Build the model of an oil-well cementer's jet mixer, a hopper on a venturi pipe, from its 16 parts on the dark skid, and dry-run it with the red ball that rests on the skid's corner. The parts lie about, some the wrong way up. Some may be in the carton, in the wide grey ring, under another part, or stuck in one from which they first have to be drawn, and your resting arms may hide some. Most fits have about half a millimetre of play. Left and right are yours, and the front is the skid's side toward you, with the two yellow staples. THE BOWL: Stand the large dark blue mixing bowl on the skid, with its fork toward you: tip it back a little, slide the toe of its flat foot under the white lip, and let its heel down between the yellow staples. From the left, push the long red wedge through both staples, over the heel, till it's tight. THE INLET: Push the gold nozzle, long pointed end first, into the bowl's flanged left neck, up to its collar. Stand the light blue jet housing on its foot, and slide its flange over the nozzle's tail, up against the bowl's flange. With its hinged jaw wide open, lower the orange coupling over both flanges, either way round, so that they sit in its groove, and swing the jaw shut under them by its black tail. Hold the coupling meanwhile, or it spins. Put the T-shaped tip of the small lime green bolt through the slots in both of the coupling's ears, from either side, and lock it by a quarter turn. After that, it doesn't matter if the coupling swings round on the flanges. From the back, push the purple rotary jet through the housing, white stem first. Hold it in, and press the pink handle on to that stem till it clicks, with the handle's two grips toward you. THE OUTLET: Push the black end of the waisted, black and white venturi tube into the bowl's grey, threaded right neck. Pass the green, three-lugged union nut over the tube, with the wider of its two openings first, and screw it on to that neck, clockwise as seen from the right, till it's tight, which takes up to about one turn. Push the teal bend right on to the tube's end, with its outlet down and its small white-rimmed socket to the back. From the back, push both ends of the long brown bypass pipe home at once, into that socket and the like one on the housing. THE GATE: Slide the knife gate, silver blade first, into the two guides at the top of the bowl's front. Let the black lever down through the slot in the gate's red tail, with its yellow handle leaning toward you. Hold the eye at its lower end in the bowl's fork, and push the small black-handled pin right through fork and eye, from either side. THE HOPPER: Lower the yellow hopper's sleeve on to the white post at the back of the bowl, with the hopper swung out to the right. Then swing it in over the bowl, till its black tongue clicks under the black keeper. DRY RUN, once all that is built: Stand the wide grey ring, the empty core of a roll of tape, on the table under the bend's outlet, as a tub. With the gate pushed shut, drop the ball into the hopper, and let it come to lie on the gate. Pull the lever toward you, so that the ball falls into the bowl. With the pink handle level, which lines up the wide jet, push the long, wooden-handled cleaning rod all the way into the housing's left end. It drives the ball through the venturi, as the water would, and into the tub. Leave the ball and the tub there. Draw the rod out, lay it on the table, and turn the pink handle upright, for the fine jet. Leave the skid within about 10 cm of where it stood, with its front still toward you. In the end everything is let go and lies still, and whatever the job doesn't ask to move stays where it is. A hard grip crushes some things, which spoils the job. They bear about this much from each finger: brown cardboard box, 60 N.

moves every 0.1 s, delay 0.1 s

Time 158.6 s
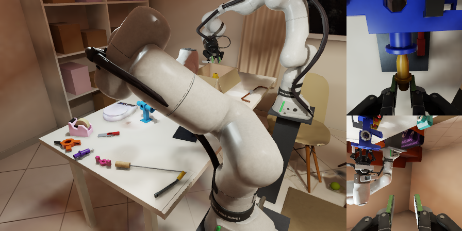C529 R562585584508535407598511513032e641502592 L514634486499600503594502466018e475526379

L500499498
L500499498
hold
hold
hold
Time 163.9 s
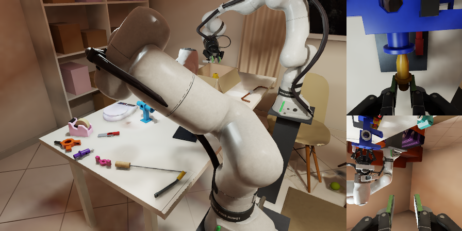C529 R562585584508535407599511513032e642501591 L514633485500600502594501465018e475527379

hold
L499501498
L499501498
L499501498
hold
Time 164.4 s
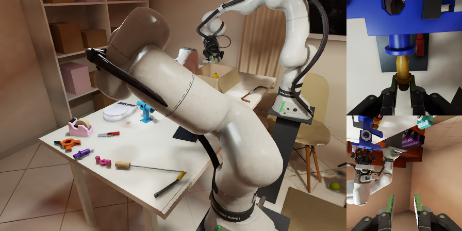C529 R562585584508535407599511513032e642501591 L514633486499600502594502465018e475527379

hold
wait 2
L501500501499500501490
L501500501497499501490
L501500502497499501490
L501500502
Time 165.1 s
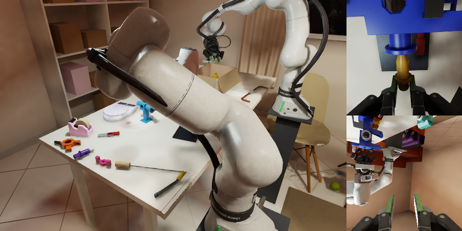C529 R562585584508535407599511513032e642501591 L514633486498600501594502466018e475527380

L502500503
L503500504
L503500505
L504500506500500498490e497506504
L503500504e497506503
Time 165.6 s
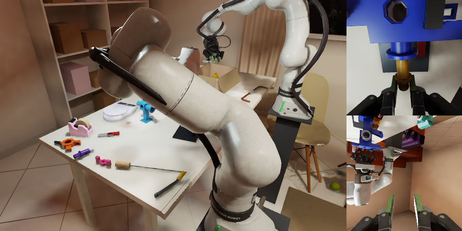C529 R562585584508535407599511513032e642501591 L514633487497600500594503466018e475527382

L503500503
L502500503
L501500502
L501499502
hold
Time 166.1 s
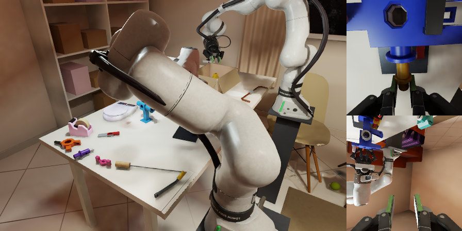C529 R562585584508535407599511513032e642501591 L515633488498600500594502466018e475529383

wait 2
L502499504
L503499507
L504499510
L505499513
L506499514
L506499514
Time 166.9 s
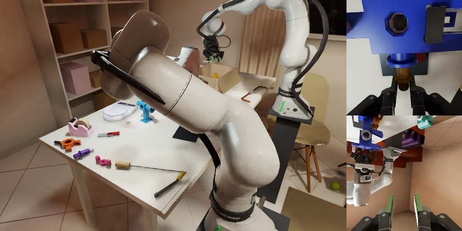C529 R562585583508535407599511513032e642501591 L515633490498600500594502466018e475529385

L507499515e498511512
L506498514e497512512
L506499514
L506499514
L505499510
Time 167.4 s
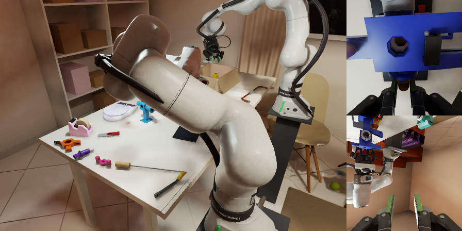C529 R562585583508535407599511513032e642501591 L516633494498600500594502465018e475532388

L505498510
L505497510e496511505
L505497509502499499490e495512504
L506496511503499499490
L508496513504499498490
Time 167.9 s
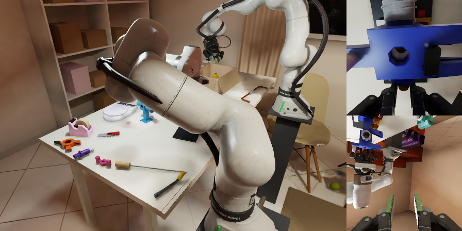C529 R562585583508535407599511513032e642501591 L517633496497600499594502465018e475534391

L508496514504500497490
L508496514504500497490
L508496514504500497490
L508496514504500497490e495511502
L508496514505500497490e496510502
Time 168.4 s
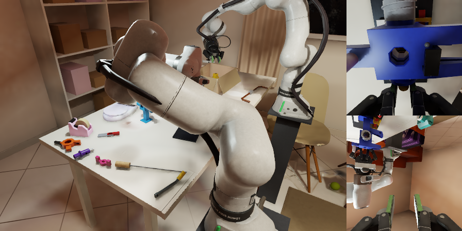C529 R562585583508535407599511513032e642501591 L517633496497600498594502466018e474535391

L508496514505500497490
L508496514505500497490
L508496514505500497490
L508496514505500497490
L505498507502500498490
L501501500500500500490
L502501500500500500515
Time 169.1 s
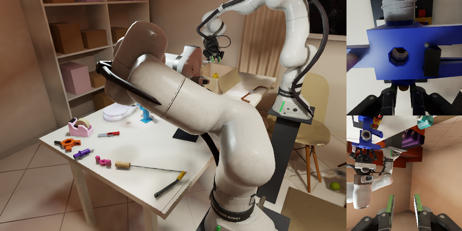C529 R562585583508535407599511513032e642501591 L517633496497600498594503466018e474536391

L502501501500500500515
L502501501500500500515
L501501501501500500507
hold
hold
